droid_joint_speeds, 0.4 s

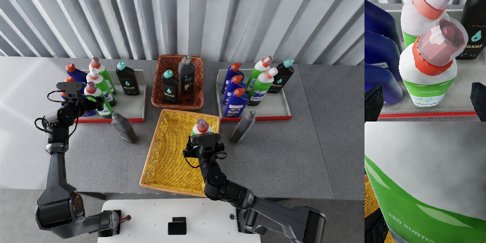R joints 63 74 -58 -58 55 77, 278 -81 204, 85 14 -50, 17 -99 1, 62. L joints 11 92 -84 -15 42 19, 445 348 218, 75 -1 -66, -2 -100 -1, 90. Camera -4 -8 926, 44 -1 -90, -2 -100 1

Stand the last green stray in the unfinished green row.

[-0.09, -0.04, -0.04, 0.07, -0.06, -0.13, 0.79, -0.05, -0.03, -0.04, 0.14, 0.06, -0.18, 0.00]
